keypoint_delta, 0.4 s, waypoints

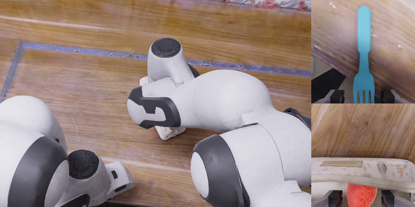R 25 1072 557, 0 100 -3, 33 -3 -94, 47. L -149 1101 290, 1 100 -1, 91 0 42, 42. Camera 1112, 0 88 47, 100 0 0

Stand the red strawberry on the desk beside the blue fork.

R501512497496499510499502501 L500499502495500501503500505
